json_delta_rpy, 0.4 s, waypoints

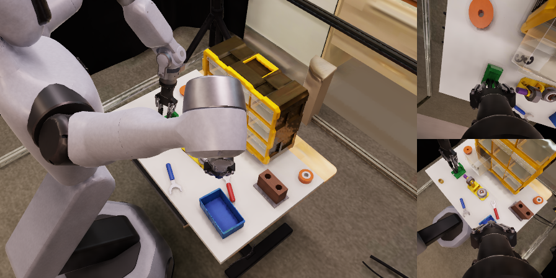R 342 -260 170, 17 20 -97, 77 -64 0, 0. L 391 165 39, -25 -6 -97, 39 -92 -5, 31. Camera -55 -728 1128, 38 50 -78, 79 -61 0

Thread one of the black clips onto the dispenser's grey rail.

{"right": {"position": {"x": 0.0, "y": 0.5, "z": -0.2}, "rotation": {"roll": 0.1, "pitch": 0.0, "yaw": -0.1}}, "left": {"position": {"x": 0.7, "y": -0.7, "z": -6.3}, "rotation": {"roll": -0.1, "pitch": 0.2, "yaw": 0.2}, "grip": 0.00}}
